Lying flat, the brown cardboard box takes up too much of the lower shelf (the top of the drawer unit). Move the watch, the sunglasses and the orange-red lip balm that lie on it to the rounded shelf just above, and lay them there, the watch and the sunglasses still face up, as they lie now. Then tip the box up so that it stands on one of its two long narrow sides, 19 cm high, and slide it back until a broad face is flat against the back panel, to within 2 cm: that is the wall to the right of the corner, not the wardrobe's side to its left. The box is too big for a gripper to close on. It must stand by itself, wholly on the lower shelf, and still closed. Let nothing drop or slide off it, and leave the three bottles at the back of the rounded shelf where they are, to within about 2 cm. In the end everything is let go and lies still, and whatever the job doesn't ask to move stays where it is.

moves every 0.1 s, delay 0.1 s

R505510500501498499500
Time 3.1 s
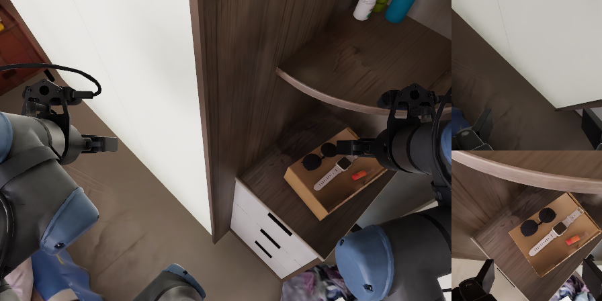C562 R576645331500588548600501499087 L433648333502588548600499499088

R511519499501496498500
R522538498502493495500
R528549498502491493500
R534559498503489492500
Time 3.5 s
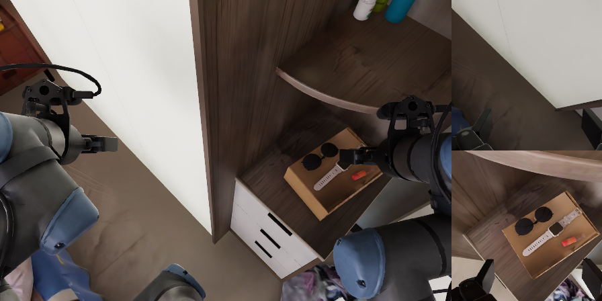C562 R582656330501587550600495507087 L433648333502588548600499499088

R535559499502489492500
R537561502501488494500
R537561505500488495500
R537561512499488498500
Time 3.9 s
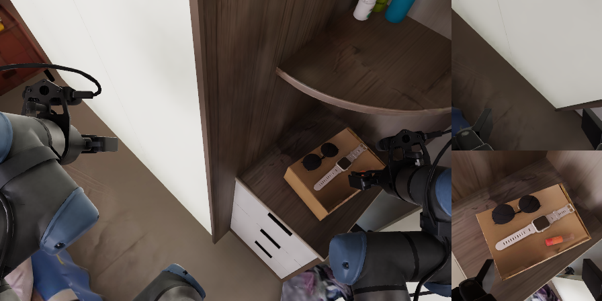C562 R595678331500586552597487521087 L433648333502588548600499499088

R536559517497488500500
R535557525494489504500
R534555529493489506500
R529548531493491507500
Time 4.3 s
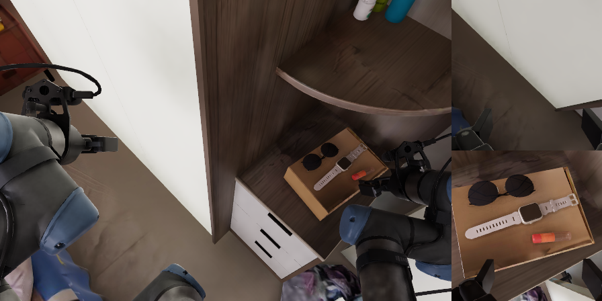C562 R608699338490588546593492536087 L433648333502588548600499499088

R523543529494491507500
R512532522496495505500
R505525515498497502500
R500512507
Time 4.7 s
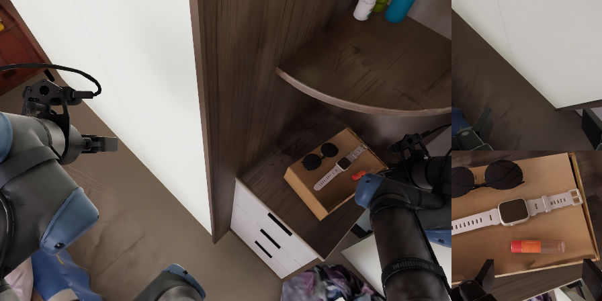C562 R614712347481590540590500543087 L433648333502588548600499499088

R499506502
R499501500
hold
hold
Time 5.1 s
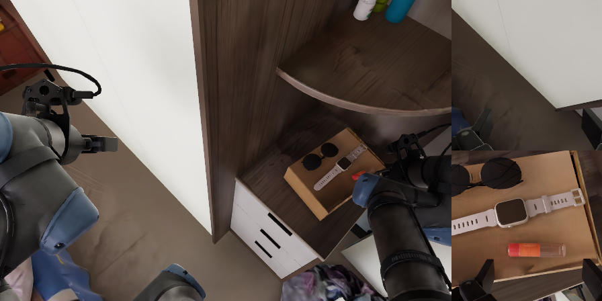C562 R614714347481590540590500543087 L433648333502588548600499499088

hold
R498509504
R496518508500501500500
R494527511
R494528511
R495522509
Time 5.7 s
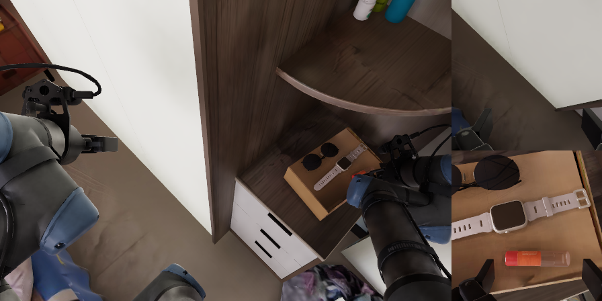C562 R613720350481590540590500543087 L433648333502588548600499499088

R497515506
R499507502500500500460
R499504500500500500460
R500501499500500500460
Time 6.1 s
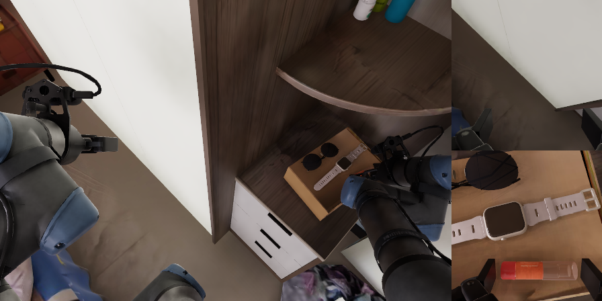C562 R612725353481590540590500543073 L433648333502588548600499499088

R500501499499500500460
R501490498499500500460
R501479496500500500460
R502472495
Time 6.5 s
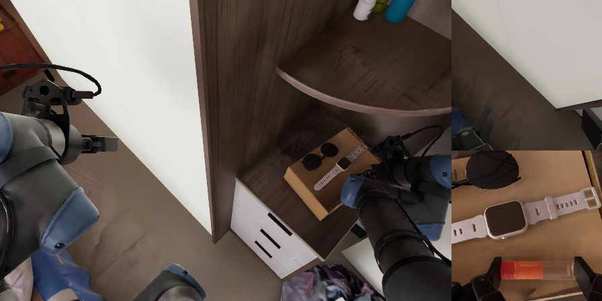C562 R612722352481590539591500543073 L433648333502588548600499499088

R503475494
R503485497
R501493499
hold
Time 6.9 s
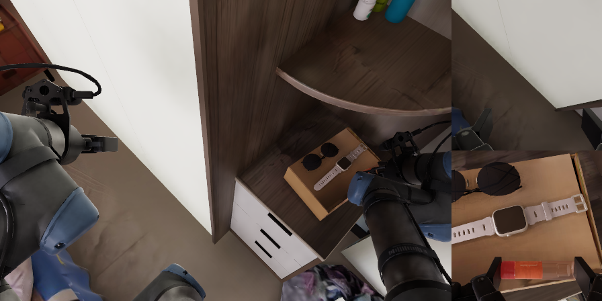C562 R613716350482590540591500543073 L433648333502588548600499499088

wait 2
R494491493501500500490
R489483486502501499490
R478466474505501497490
R473455468506501496490
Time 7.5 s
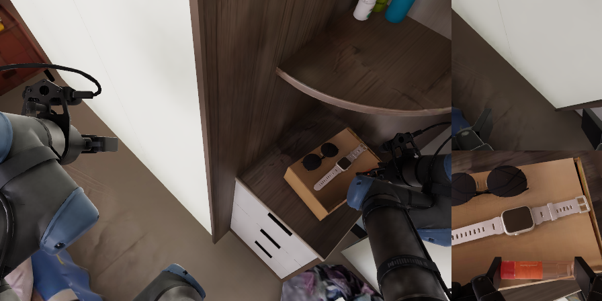C562 R609710346483589542591497542073 L433648333502588548600499499088

R468444464507501496490
R468442466506501497490
R468438470506501497490
R469436473505500498490
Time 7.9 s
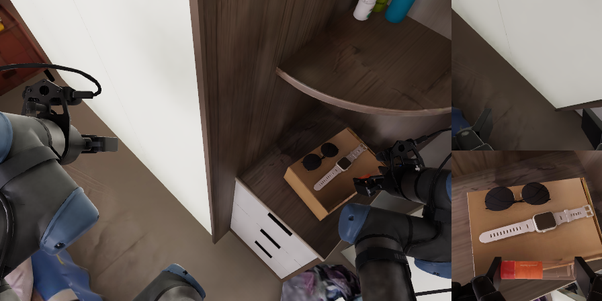C562 R597689334488586550591490540073 L433648333502588548600499499088

R470433479504500498490
R471432482503500499490
R472430489502499499490
R473429493
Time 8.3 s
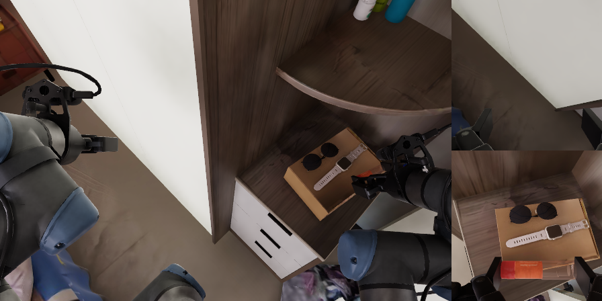C562 R586664327489584553591486540073 L433648333502588548600499499088

R473428501500497500490
R473429505499497501490
R473431516498496501490
R473434523497496502490
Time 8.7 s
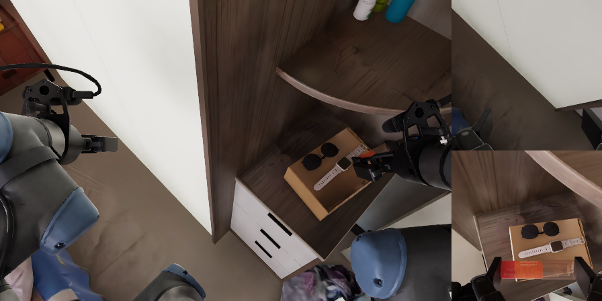C562 R576638329486584552589487544073 L433648333502588548600499499088

R472442537495495502490
R470449545494494502490
R469467558494493502490
R469479563494492502490
